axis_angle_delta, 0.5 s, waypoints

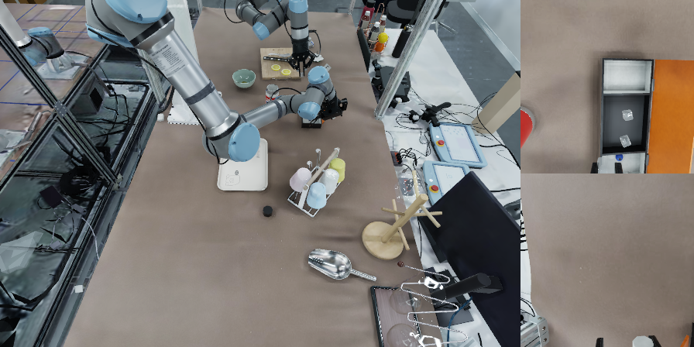R 721 -153 124, 45 25 -86, -88 -1 -47, 43. L 552 38 215, 18 -14 -97, 98 1 18, 16. Camera 413 -1138 1000, -3 58 -81, 100 6 0

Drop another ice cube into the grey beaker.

right position: 0.0 0.0 0.0; rotation: -0.13 -0.99 -0.09 0.1; gripper: 4.4
left position: -14.4 -2.7 -4.1; rotation: 0.89 0.22 0.40 0.2; gripper: 0.0
